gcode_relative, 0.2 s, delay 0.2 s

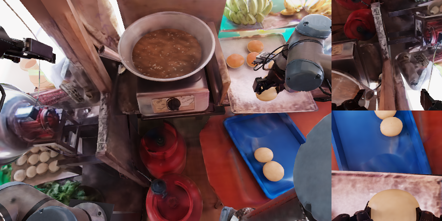R 526 -314 188, -1 0 -100, -17 99 0, 63. L 377 372 498, 46 1 -89, -3 100 0, 88. Camera 80 -1 842, 46 10 -88, 11 -99 -5

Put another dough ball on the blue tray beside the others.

T1 G91 G1 X0.4 Y-0.4 Z0.1
